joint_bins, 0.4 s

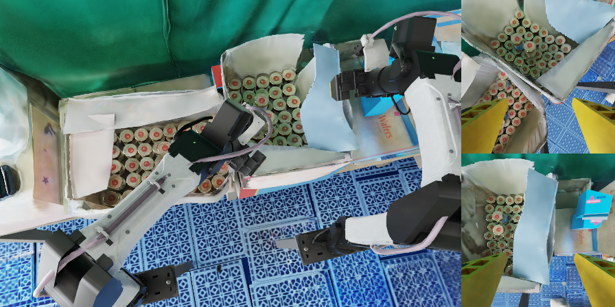R joints -21 89 82 -57 -8 -15, 357 -384 392, 46 -2 -89, -6 -100 0, 93. L joints -49 101 82 -40 4 5, 282 -68 347, 29 -43 -86, -82 -57 0, 93. Camera 52 10 992, 31 -7 -95, -22 -98 0

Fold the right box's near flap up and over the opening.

128 128 128 128 128 128 255 150 104 123 105 131 133 255
